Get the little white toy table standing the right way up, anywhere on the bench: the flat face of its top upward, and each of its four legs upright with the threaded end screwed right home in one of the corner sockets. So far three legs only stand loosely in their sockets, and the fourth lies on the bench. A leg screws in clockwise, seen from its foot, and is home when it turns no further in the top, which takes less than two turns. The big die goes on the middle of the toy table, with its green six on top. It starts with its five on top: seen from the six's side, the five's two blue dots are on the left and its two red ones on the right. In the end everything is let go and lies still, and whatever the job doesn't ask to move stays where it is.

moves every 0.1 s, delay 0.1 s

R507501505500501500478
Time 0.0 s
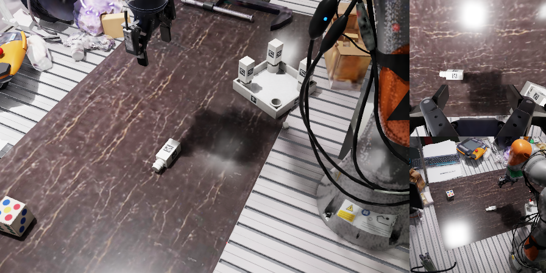C549 R470634422500600500452500412087e552509376

R514501510500502500478
R530502521500504500479
R543503530500506500493
R552503536500508500500
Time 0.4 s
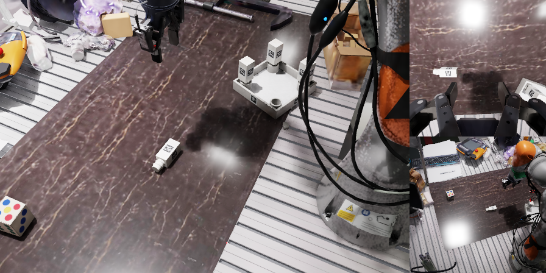C549 R477635427500600500450500414065e554509376

R553504537500508500500
R553505538500508500500
R554506537500508501500
R554507537500509501500
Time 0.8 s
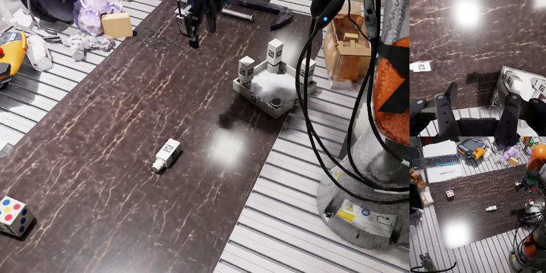C549 R498637441500600500442500418065e561507376

R555507537500509500500
R554509536500508500500
R553511536500508500500
R554514535500509500500
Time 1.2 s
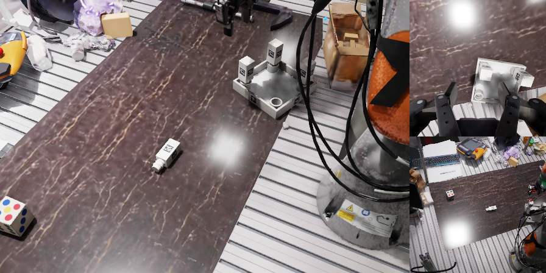C549 R516640453500600500435500424065e565506377

R554517535500509499500
R550523531500508499500
R545527529500508500500
R532524518499506500500
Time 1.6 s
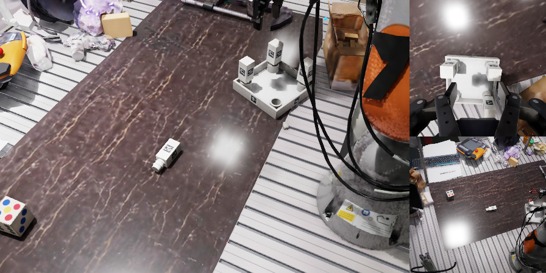C549 R538647468500600501427501431065e564508384

R521520510499504499500
R509511504
R504505500
hold
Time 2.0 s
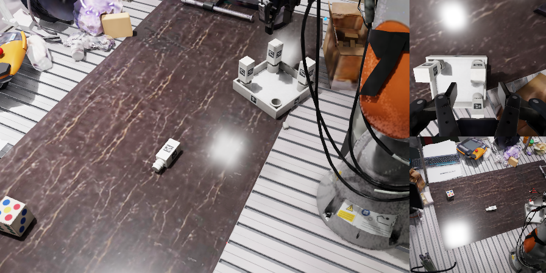C549 R545653472500600501424501435065e563510389

hold
R501508500
R502516500499502500500
R503526498
R503531498499502500500
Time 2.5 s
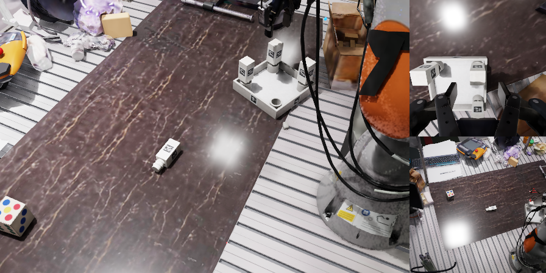C549 R545657472500600501424500436065e562511391

R502530496
R501526497
R500520498500500500482
R501515498500500500482
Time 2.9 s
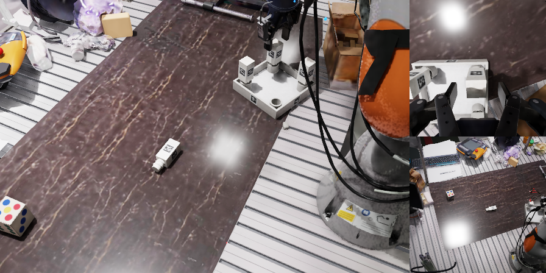C549 R545667472500600500423500437065e560513397

R501508498499500500460
R500503499499500500460
R499500500500500500460
R499500500500500500466
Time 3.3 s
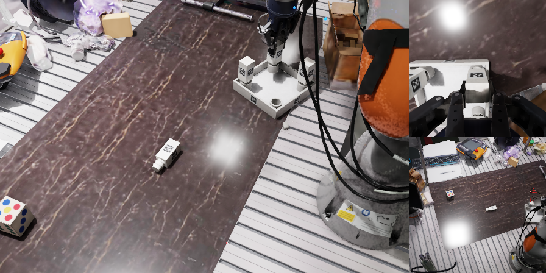C549 R546671472500600500423500437033e559514399

R499500500500500500469
R499500500500500500469
R499499500500516500469
R499499500500531500490
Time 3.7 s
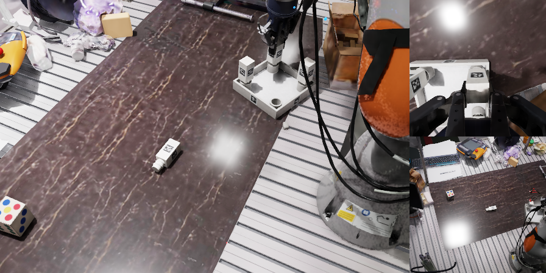C549 R546671472500600500422500437030e559514399

R501500500500544499490
R502501500500554499490
R502501500500556499490
R502501500500556499490
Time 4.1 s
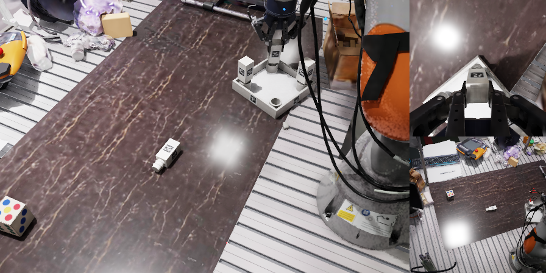C549 R545670472500600500400500508030e553515397

R502502500500555499490
R502502500500556500490
R502502499500556500490
R503502499499556499490
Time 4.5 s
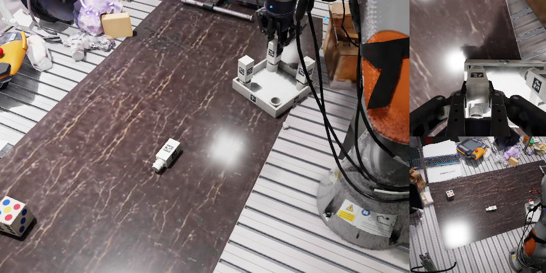C549 R545671472499600500442499582030e545517395

R503502499499556499490
R503502500500556499490
R503501500500547499490
R503501499499537499490
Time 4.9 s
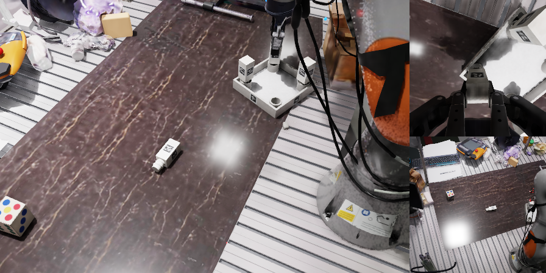C549 R545671472499600500522500597030e537521393

R502501499499519499533
R502500500500504499533
R501500500500495500533
R501500501500489500527
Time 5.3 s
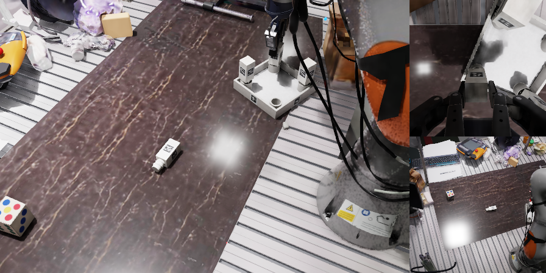C549 R545671471500600499545501589036e533523392

R501500501500469500515
R501500501501450500500
R499499501501446501500
R499499499500446501500
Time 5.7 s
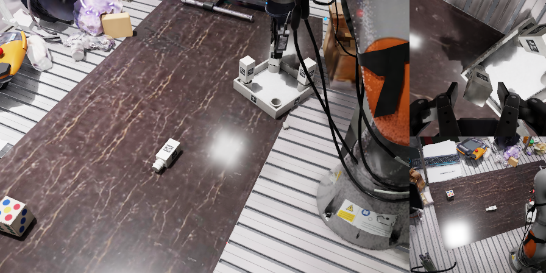C549 R546672472501600500489500599063e538520394

R500499500499447501500
R500499500499447501500
R500498501500446501500
R499498501501446501500
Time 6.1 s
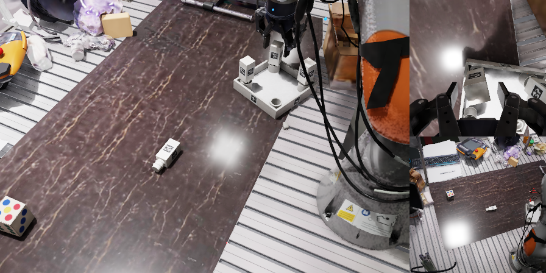C549 R546672471501600499419501559063e547517396

R499499501501447501500
R500500500500447500500
R501500500500447500500
R500499501500446501500
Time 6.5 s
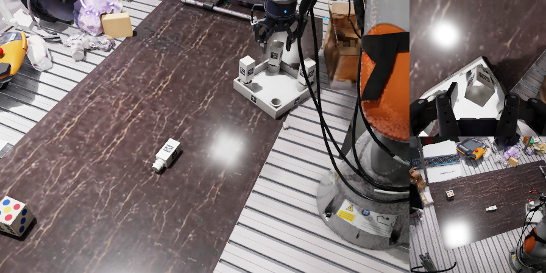C549 R546672471501600500401501489063e554515398

R501499501500446501500
R501499501500447500500
R500499500500447500500
R500499501500447501500
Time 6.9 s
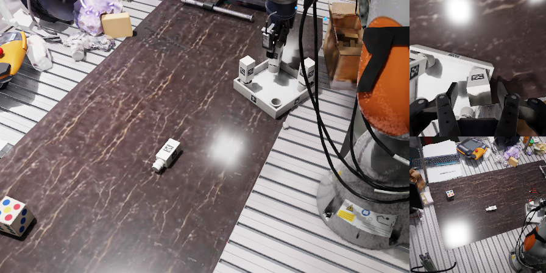C549 R546672472501600500441501419063e561514400

R501499501500446501500
R501500501500447500500
R500500501500447500500
R500500501500446501500
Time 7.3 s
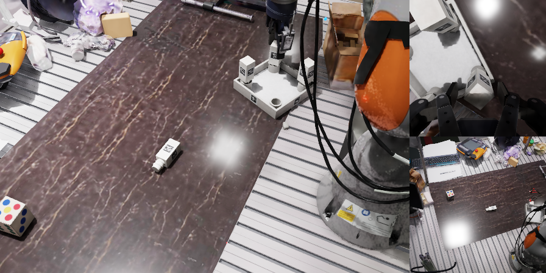C549 R545672471500600500521500402063e567514402

R501500501500446501490
R501500501500447500490
R501501500500471500460
R500501499500494500460
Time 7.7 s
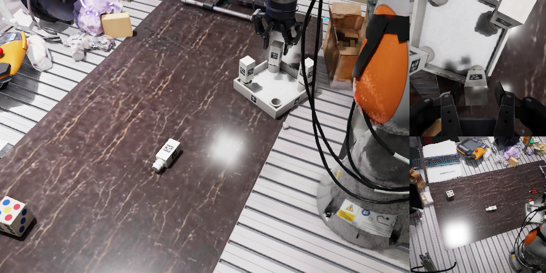C549 R545672472500600500588500452054e574514404

R502500500500500500460
R501500499499500500460
R501500499499500500469
R500500500500500500469
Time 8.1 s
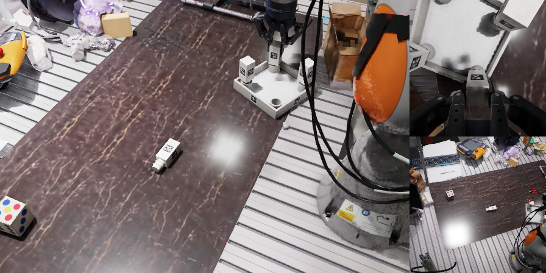C549 R545672472500600500589500455031e575514404

R500500500500500500469
hold
R501500500500521500490
R500501500500542500490
R501501500500547500490
R500501500500546499490
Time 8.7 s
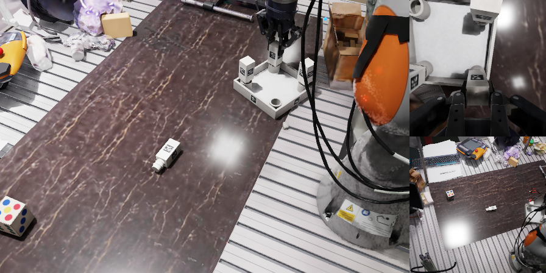C549 R545672472499600500563500423031e572514404

R501501500500546499490
R500501499500546500490
R501502500500547500490
R501502500500547499490
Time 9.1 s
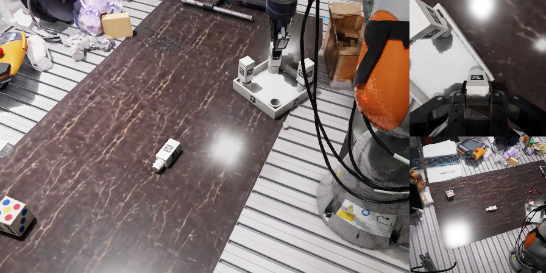C549 R545672472499600500497500400031e567514402

R501502500500546499490
R501502499500546499490
R501502499500547499490
R501502499500547500490
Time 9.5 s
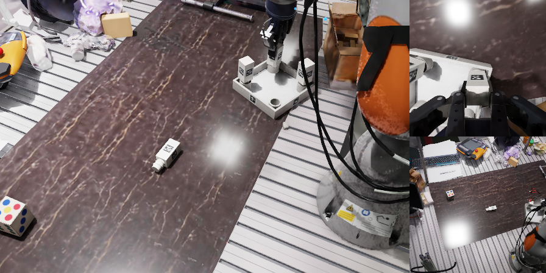C549 R545673472500600501431500428030e561515400

R501502499499546500490
R502502499499546499490
R502502499500547499490
R501503499500547499490
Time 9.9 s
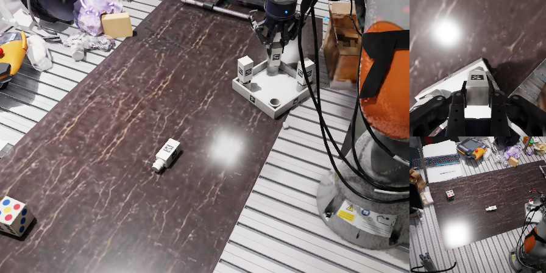C549 R545673472500600500400500492030e555516399

R502503498499546499490
R502503498499547499490e482505496
R502504499500554499490
R502503499500553499490e477507495
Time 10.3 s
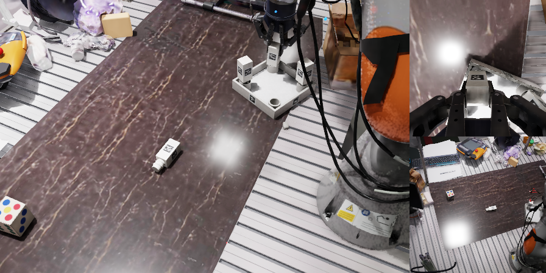C549 R545673472500600500410500544031e549517397

R502505499500566499490e473509495
R503506499500546498490e477508497
R503505498500518499490
R503505498499516499490e491504500
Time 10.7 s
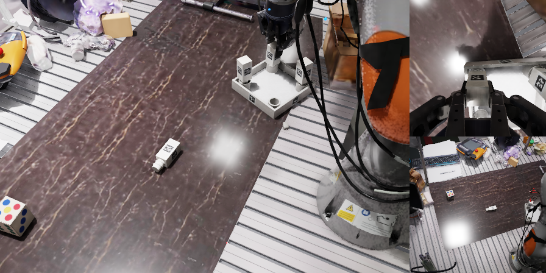C549 R545673472500600500442500581031e545518396

R504504498499511499490
R504506498499515499490e489506501
R503504499499511499490
R505507498499518499490e485507501
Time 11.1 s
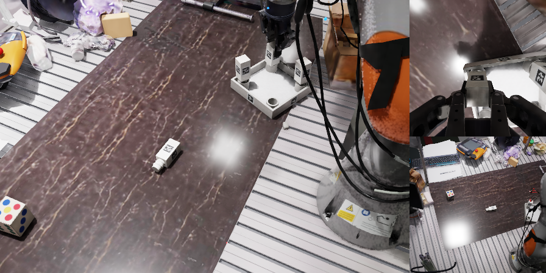C549 R544673472499600500456499590030e545518396

R504506499500511499490e487506500
R504507500500514499490e485507500
R505507498499510498490
R505507498499514498490e489506502
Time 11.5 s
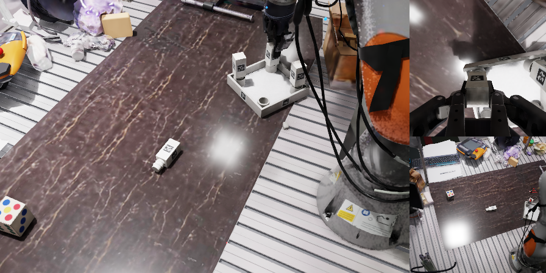C549 R544673472499600500470499595031e543519395

R504506498499510498490
R506509498499516498490e486508502
R504506498500511499490
R506510498499518498490e484509502
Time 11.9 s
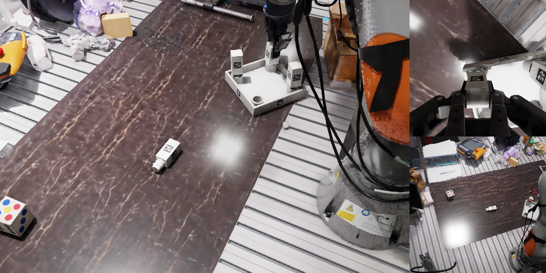C549 R544673472499600500480499598031e542519395

R505507497499507498490e486508502
R505509497499508498490e486508502
R505508497499502498490
R505507498e495504503
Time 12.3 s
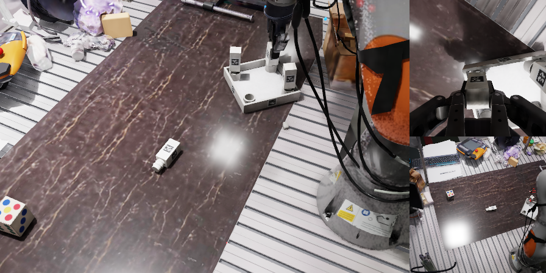C549 R544674472499600500490499600031e540520395

R500500500500500500490
R500500500
hold
hold
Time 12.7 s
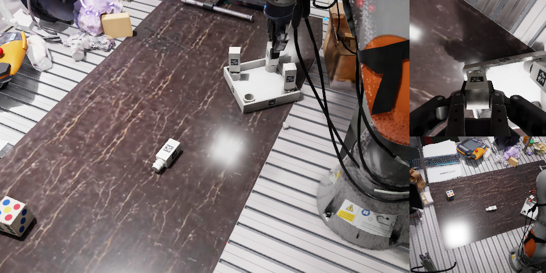C549 R544674472499600500491499600031e540520395

hold
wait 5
R500500500500503500490
R500501500500506501490
R500502500500508501490
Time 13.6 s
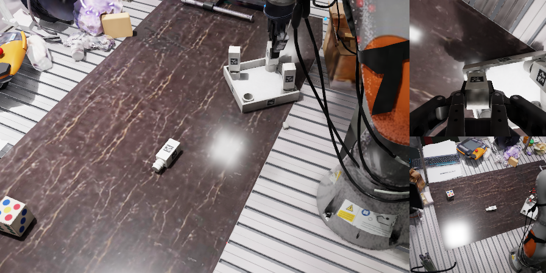C549 R544673472499600501493499600031e539520395

R501503499500508500490
R501504499500508499490
R500504499499508500490
R501504499499507500490
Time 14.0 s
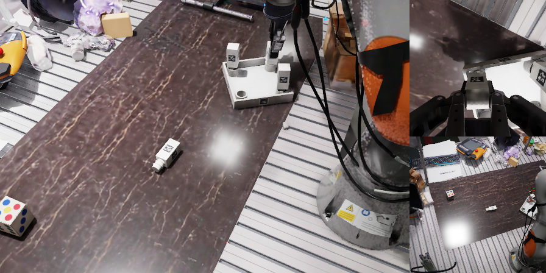C549 R544674472499600501505499600031e538520394

R501503500500508500490
R501503499500508500490
R501504498500508500490
R501504498499508500490
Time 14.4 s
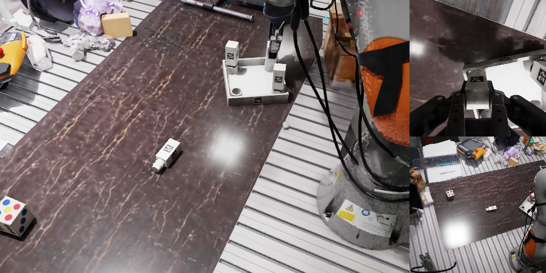C549 R544674473498600501517499599031e537521395

R502504497499508499490
R502504497499508499490
R501504497499507500490
R501504497499504500490
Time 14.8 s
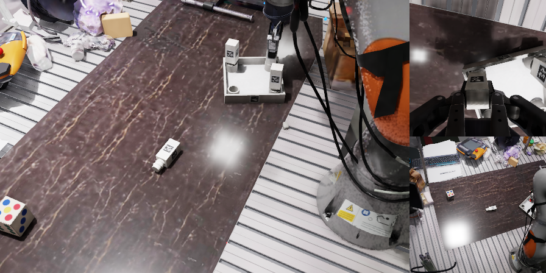C549 R544674473498600501528499596031e536522394

R502504496
R502504496
R501504496
R500500500
hold
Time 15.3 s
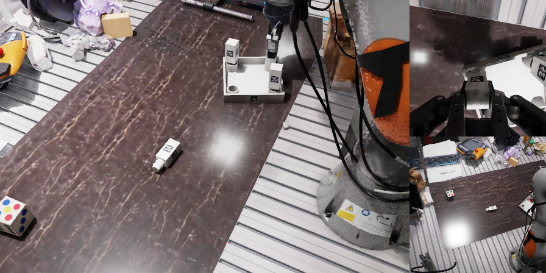C549 R543674473498600501530500595031e535522394

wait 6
R500500500
R499500501
R493499504
R487499506
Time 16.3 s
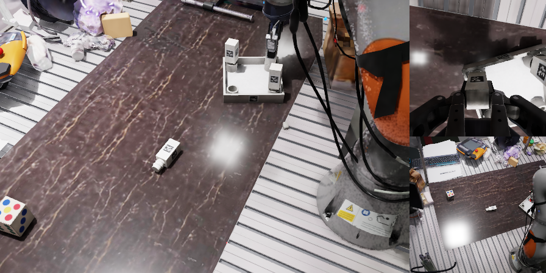C549 R543674473499600500531500595031e534523395

R481500508
R477500509
R476500509
R476501509
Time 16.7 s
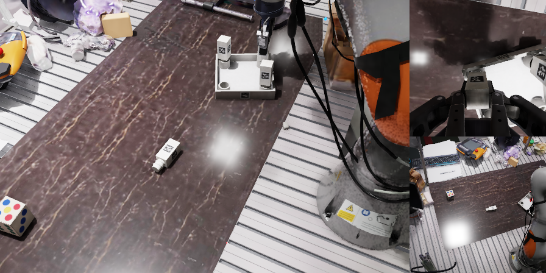C549 R537674477499600500531500595031e532525396

R477501509
R478501509
R483501506
R487501503
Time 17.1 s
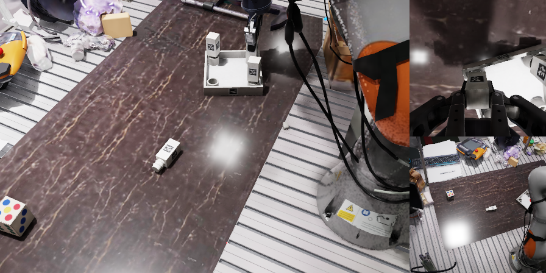C549 R530674481499600500531500595031e529528398

R492500501
R495500500
R496500499
R496500499
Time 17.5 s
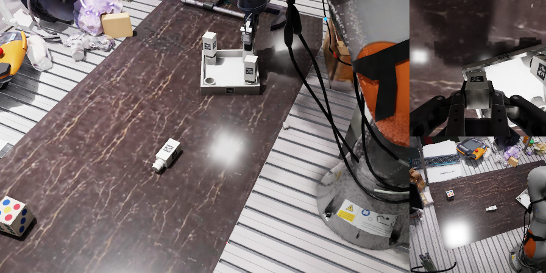C549 R528674482499600500531500595031e528529398

R496500499
R498500499
hold
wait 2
R499500499501500500525
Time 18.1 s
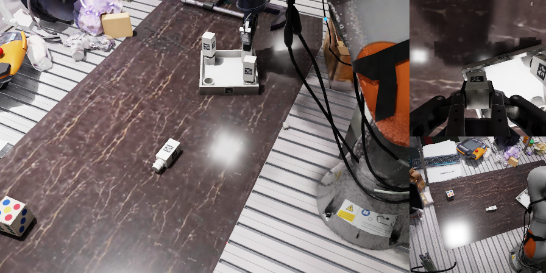C549 R527674482499600500530500595031e528529398

R500499499501500500525
R500496500500493500527
R502493501500486500522
R501485502501471500510
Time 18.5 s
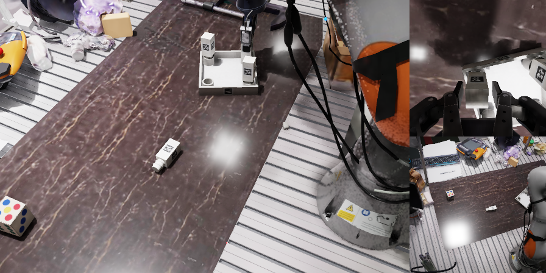C549 R527673481499600500523500597052e529528397

R500478501501459500500
R497473500500455501500
R497473499500453501500
R498476495501452501500
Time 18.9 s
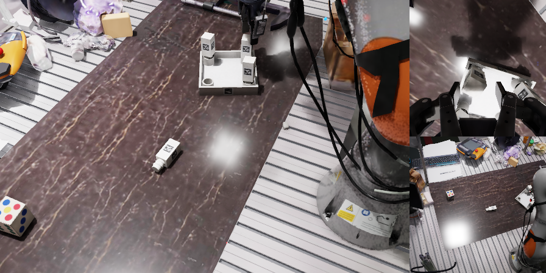C549 R528667480500600499471501596057e535523397

R498478489501452501500
R498481483501452500500
R498484480501452500500
R497486478501452501500
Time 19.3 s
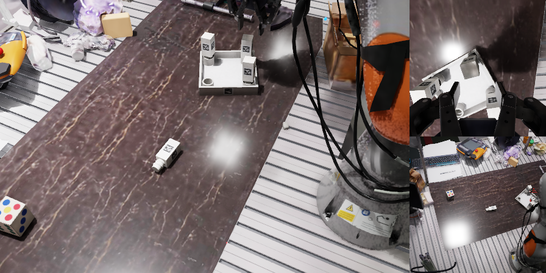C549 R527658475501600500409501542057e546516392

R498487477501452501500
R498489477501452500500
R498490476500452500500
R498493476500452501500
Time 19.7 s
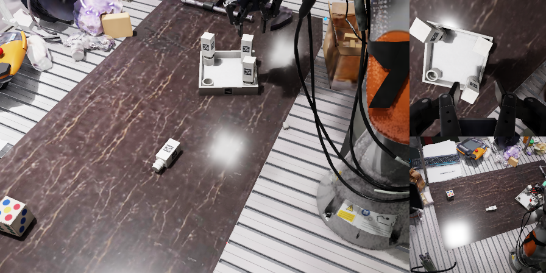C549 R527653466501600500405501470057e555511386

R499495476501453501500
R499499477501454500500
R499503478501455500500
R500506486500468500500
